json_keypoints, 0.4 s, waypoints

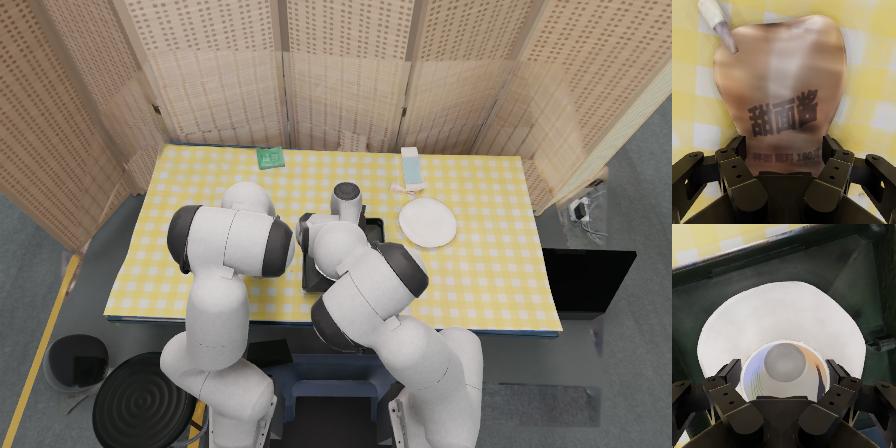R 473 -16 50, 2 -2 -100, -22 -98 2, 85. L 445 257 9, 0 1 -100, 18 -98 -1, 70. Camera -158 17 1255, 51 0 -86, 4 -100 3
{"right": {"points": [470.6, -12.7, 169.9, 484.6, 35.6, 49.0, 461.8, -66.8, 51.0]}, "left": {"points": [445.5, 255.8, 128.7, 453.5, 212.2, 8.4, 436.9, 300.8, 8.9]}}

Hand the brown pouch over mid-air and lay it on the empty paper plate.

{"right": {"points": [470.4, -19.7, 228.6, 485.3, 32.4, 109.4, 462.8, -70.1, 107.9]}, "left": {"points": [448.4, 249.5, 181.6, 453.7, 224.7, 61.6, 443.0, 273.9, 61.6]}}
